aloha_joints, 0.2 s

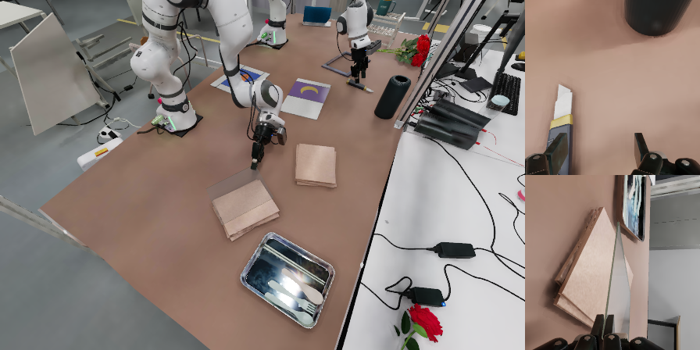R joints 16 28 -5 -132 -82 113 68, 511 -650 84, 23 -90 -37, 8 -36 93, 6. L joints -25 45 -4 -92 23 158 -32, 706 177 83, 40 -9 -91, -23 -97 0, 65. Camera 819 -1102 767, -30 51 -80, 87 50 -1
[-0.429, 0.778, -0.072, -1.609, 0.403, 2.757, -0.565, 0.73, 0.271, 0.484, -0.085, -2.299, -1.439, 1.977, 1.186, 0.07]

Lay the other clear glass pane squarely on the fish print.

[-0.429, 0.778, -0.072, -1.609, 0.403, 2.757, -0.565, 0.74, 0.283, 0.350, -0.069, -2.328, -1.350, 1.910, 1.065, 0.01]
